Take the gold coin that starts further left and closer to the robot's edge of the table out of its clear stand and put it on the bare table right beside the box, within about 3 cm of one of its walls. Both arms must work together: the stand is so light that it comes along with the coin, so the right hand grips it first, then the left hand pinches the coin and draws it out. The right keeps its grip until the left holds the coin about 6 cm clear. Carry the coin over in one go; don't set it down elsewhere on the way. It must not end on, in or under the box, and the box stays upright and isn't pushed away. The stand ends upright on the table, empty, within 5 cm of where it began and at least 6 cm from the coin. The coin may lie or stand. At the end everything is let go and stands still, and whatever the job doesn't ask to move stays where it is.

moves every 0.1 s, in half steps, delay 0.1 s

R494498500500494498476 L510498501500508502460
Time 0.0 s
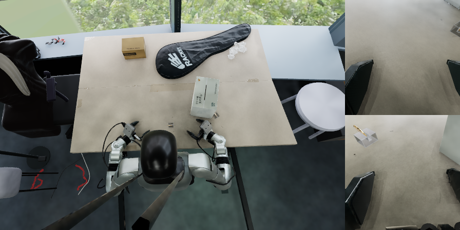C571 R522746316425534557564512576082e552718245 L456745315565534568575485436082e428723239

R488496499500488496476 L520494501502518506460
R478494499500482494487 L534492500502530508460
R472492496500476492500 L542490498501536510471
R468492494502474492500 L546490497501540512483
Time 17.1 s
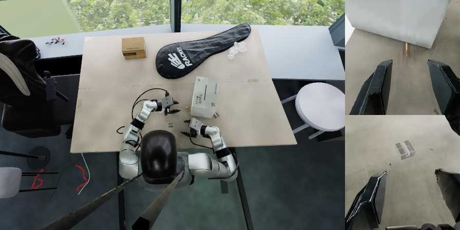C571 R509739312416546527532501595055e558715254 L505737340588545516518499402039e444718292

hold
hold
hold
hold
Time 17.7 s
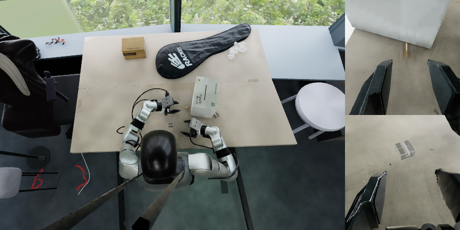C571 R509739312416546527532501595055e558715254 L505737340588545516518499402039e444718292

done
